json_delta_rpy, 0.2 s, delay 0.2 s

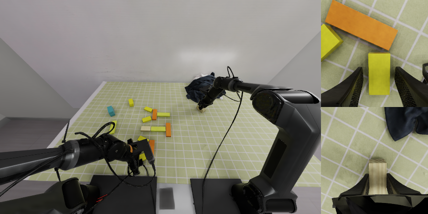R 457 -281 32, 16 8 -98, 45 -89 0, 29. L 136 122 17, 9 -23 -97, -92 -39 1, 45. Camera 16 28 504, 68 -1 -73, -1 -100 1

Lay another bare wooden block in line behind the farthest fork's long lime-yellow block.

{"right": {"position": {"x": -3.4, "y": 12.3, "z": 5.5}, "rotation": {"roll": -0.1, "pitch": 0.3, "yaw": 3.1}, "grip": 0.00}, "left": {"position": {"x": 5.8, "y": 4.0, "z": 12.8}, "rotation": {"roll": 0.1, "pitch": 0.0, "yaw": 0.2}, "grip": 0.46}}
